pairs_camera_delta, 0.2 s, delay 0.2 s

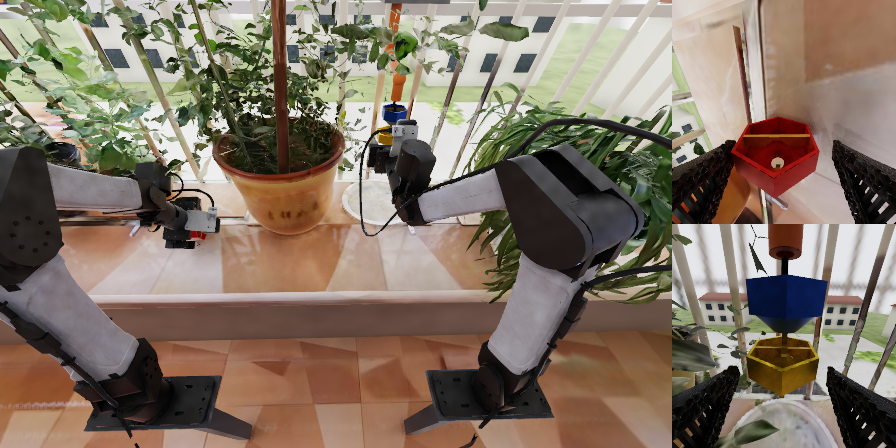R 146 -215 649, -2 -77 64, 100 -1 2, 87. L -405 12 709, -3 25 97, 2 97 -25, 94. Camera 568, 1 -70 -72

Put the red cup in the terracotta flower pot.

R: position x=+3 y=+31 z=-29 rotation rx=+0.3 ry=-0.3 rz=-0.4 grip=+1 | L: position x=-2 y=-5 z=+12 rotation rx=+1.4 ry=-0.7 rz=+0.0 grip=+1
